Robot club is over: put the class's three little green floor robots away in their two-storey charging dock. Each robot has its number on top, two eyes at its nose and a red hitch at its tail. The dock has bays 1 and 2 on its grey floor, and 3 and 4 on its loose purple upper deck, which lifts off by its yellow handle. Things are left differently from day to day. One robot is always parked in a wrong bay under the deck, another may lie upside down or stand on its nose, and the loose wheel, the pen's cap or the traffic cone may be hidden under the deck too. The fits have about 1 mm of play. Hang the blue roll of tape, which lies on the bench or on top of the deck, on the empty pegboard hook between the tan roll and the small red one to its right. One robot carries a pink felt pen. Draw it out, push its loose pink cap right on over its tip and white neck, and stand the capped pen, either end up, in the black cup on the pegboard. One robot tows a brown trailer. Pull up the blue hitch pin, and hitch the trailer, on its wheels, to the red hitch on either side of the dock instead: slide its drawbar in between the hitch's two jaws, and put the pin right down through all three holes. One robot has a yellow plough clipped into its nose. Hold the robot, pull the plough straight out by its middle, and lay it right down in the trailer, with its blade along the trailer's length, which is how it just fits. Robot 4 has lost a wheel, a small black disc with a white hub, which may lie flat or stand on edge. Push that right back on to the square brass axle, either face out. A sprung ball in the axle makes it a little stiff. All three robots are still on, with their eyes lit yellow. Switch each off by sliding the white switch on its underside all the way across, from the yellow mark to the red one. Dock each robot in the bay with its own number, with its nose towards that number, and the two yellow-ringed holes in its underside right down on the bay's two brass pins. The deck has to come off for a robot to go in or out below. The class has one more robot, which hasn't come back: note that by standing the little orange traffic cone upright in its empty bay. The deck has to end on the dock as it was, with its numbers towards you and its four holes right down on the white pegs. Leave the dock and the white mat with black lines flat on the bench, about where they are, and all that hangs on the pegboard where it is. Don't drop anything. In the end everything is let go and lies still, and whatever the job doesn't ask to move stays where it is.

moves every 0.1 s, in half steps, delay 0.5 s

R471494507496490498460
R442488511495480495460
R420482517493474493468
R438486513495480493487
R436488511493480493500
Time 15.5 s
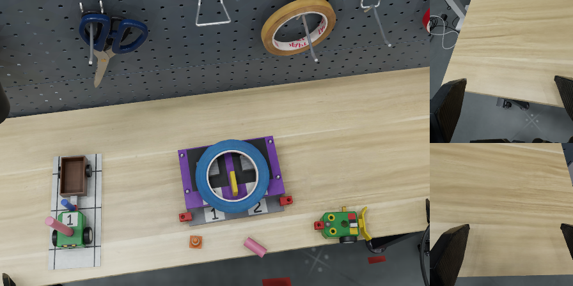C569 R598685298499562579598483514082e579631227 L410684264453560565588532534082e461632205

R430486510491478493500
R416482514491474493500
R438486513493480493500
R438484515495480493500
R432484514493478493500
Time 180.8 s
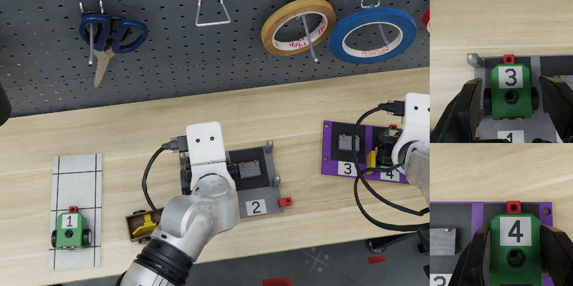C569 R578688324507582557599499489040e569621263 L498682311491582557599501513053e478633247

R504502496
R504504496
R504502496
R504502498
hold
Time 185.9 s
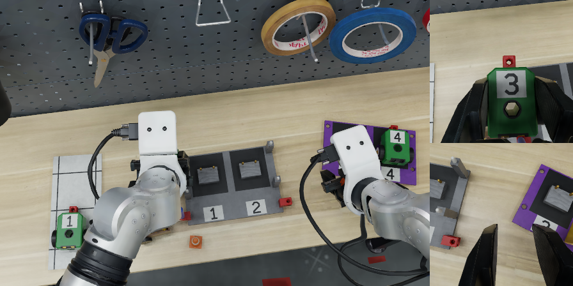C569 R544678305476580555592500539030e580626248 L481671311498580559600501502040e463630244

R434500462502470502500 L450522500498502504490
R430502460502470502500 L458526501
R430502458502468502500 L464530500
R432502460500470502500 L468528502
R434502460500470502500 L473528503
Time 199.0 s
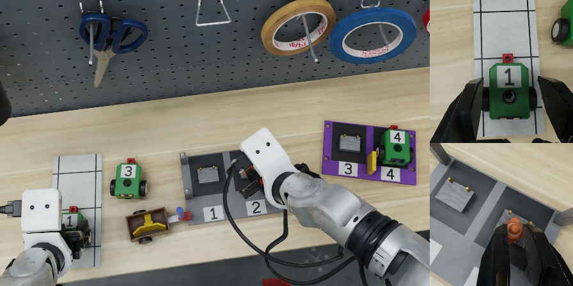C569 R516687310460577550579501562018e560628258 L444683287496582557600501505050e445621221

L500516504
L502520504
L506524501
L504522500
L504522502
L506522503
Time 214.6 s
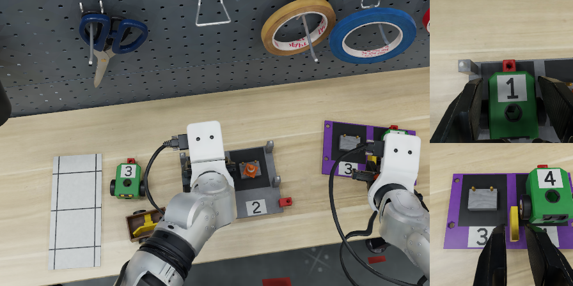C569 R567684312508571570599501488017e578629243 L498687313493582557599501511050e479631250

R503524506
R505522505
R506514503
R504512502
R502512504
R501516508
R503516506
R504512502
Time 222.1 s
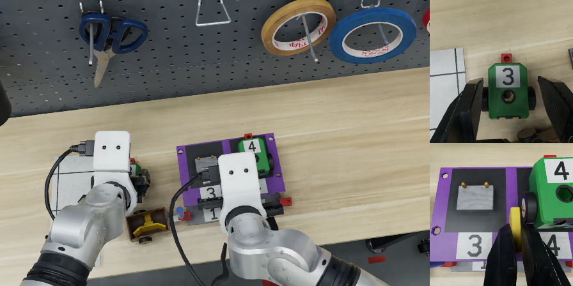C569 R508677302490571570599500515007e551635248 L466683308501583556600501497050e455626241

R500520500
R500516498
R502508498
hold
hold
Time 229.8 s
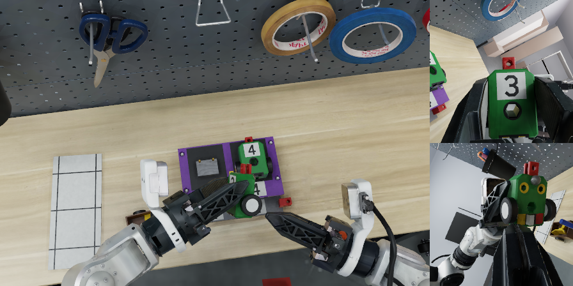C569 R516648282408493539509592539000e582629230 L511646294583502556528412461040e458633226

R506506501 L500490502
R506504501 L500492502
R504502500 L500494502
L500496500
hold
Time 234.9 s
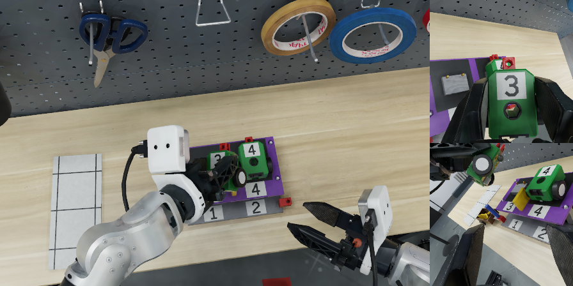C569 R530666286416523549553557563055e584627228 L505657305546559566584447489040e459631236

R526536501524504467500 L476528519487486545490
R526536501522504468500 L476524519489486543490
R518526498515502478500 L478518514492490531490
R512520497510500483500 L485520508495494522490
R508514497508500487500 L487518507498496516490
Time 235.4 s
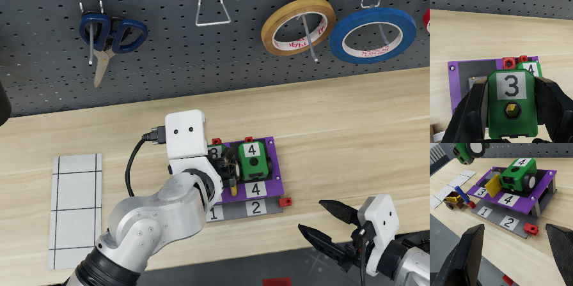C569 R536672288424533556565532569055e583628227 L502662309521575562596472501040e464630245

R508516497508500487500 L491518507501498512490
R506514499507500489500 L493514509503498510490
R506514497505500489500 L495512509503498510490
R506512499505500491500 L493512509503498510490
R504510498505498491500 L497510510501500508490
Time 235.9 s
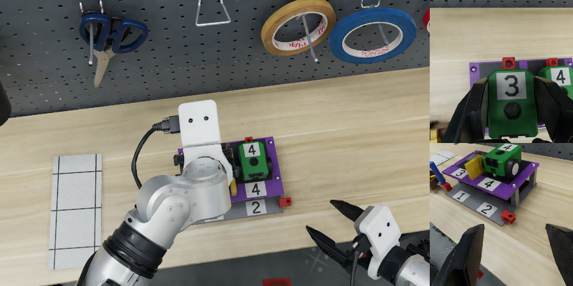C569 R541677289432539562570511570055e582629227 L499667311499582557599495510040e470629251

R504510496505498495500 L497504510503500506490
R500506498 L497498508503500506490
R498504498 L499494506504502504490
R498504498 L497496506
R496504498 L499496506
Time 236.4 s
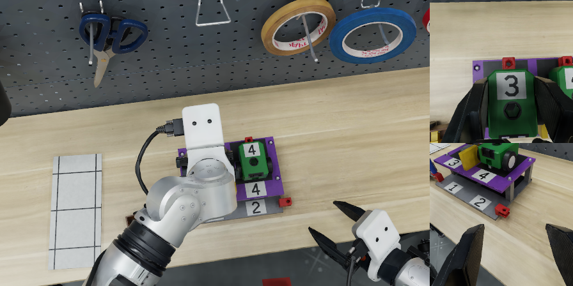C569 R542679289435541564571503570055e582629227 L498671312494583556599499511040e472629251

R498504498 L499494506
L498496504
hold
hold
hold
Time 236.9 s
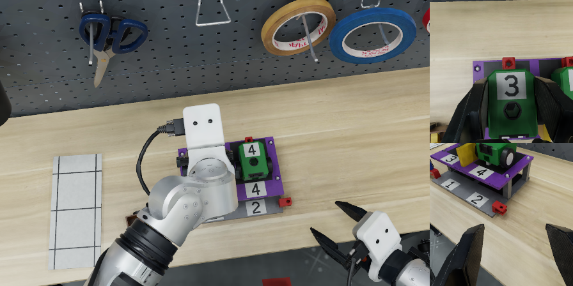C569 R543680289435540565571502570055e581629227 L498671312494583556599500511040e472629251

hold
L502508500
L502516498498498500490
L500520498
L498518498
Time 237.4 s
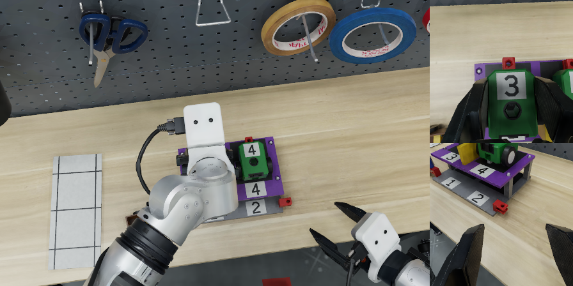C569 R543680289435540564571501571055e581629227 L498671313493582556599501511040e473629252

L498514498
L498514498
L500514498
L498516498
L498516498
L498516498
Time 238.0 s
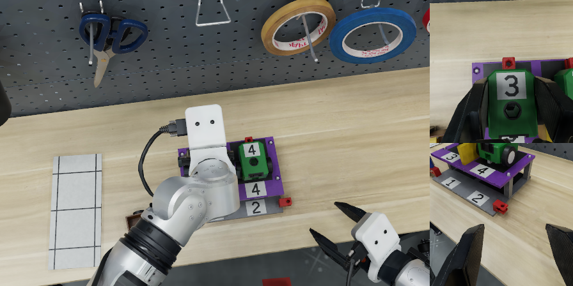C569 R543680289435540564571501571055e581629227 L498673313492582556599502511040e473629252

L498512498
L498508498
L498506498
L498506498
L498504498
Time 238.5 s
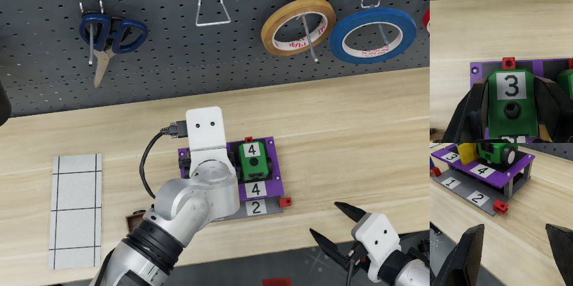C569 R543680289435540564571501571055e581629227 L498676313492582556599502511040e474629252

L498504498
hold
hold
hold
hold
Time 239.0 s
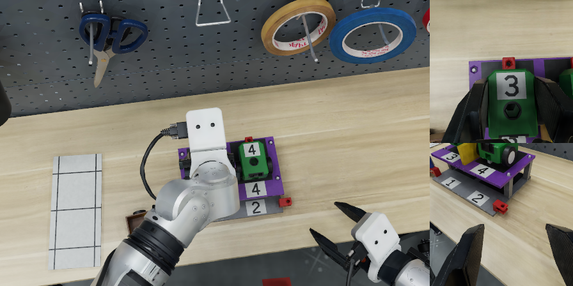C569 R543680289435540564571501571055e581629227 L498676313492582556599502511040e474629252

L500500498500500500514
L500500500500500500510
L500500500500500500507
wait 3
L500480496
L501460492
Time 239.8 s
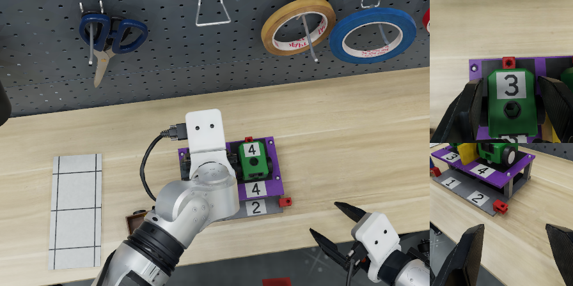C569 R543680289435540564571501571055e581629227 L498677313492583556599502512050e474629251

L505444489
L502444486
L481466474502514496509
L460490463507530495509
L447502456511540495505
L459500457513546493500
L458500459515546496500
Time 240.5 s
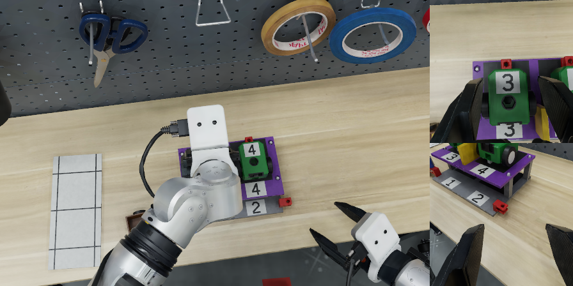C569 R543680289435540564571501571055e581629227 L499670312491582557599502511050e472629250

L456500459515546496500
L456500461515546494500
L452500462515546494500
L456498467515542496500
L461496471515536496500
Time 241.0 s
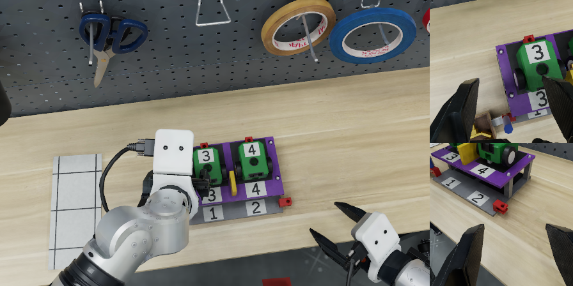C569 R543680289435540564571501571055e581629227 L487670302508579561599501486058e456626239

L464498478512528497500
L473498489508516499500
L475498491506512501500
L475500489504512500500
L469502486504512500500
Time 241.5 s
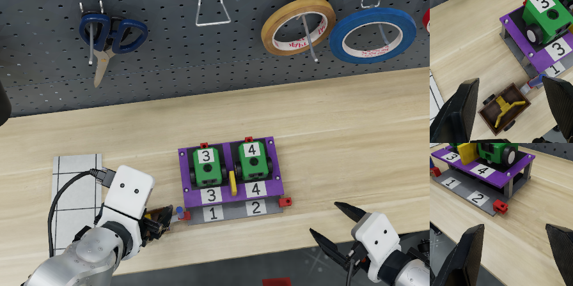C569 R543680289435540564571501571055e581629227 L478671292532573561589499455058e443617228

L473502491504510500500
L473502491504508502500
L473502491504508502500
L473502489504508502500
L475502491502506502500
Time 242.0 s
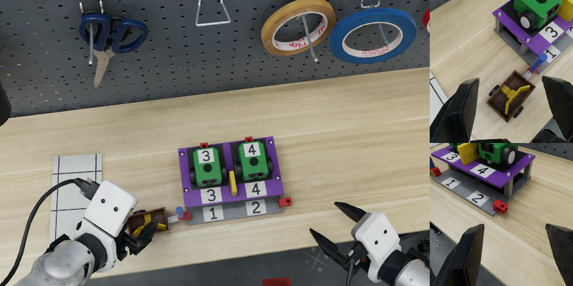C569 R543680289435540564571501571055e581629227 L474671289541569559583499444058e441614224

L478500495
L482500498
L484500498
L486500500
L486500500
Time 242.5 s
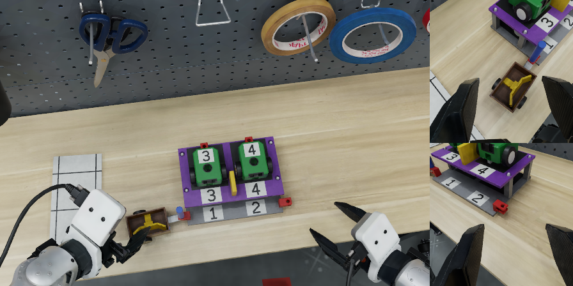C569 R543680289435540564571501571055e581629227 L472671287546568558579500438058e440613223

L488500501
L492498501
L496498502
hold
hold
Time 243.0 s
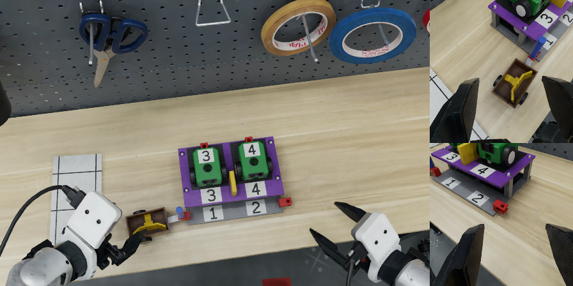C569 R543680289435540564571501571055e581629227 L471672286546568557578500437058e440612222

hold
hold
hold
hold
hold
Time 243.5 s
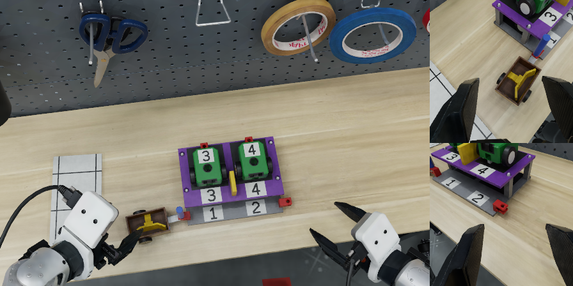C569 R543680289435540564571501571055e581629227 L469671286545568558578501438058e440612222

hold
hold
hold
hold
hold
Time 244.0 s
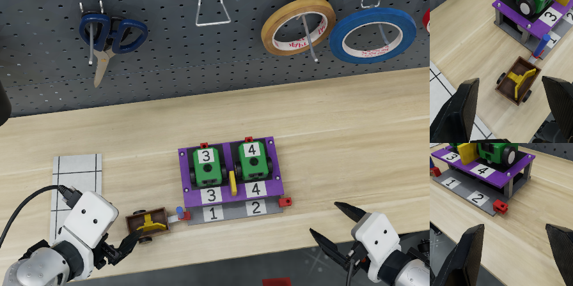C569 R543680289435540564571501571055e581629227 L470671286545568558578501438058e440612222

hold
hold
hold
hold
hold
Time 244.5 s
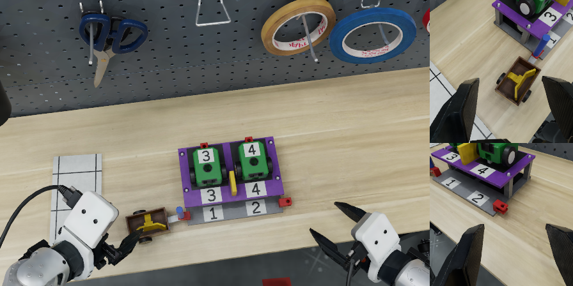C569 R543680289435540564571501571055e581629227 L470671286545568558578501438058e440612222

done
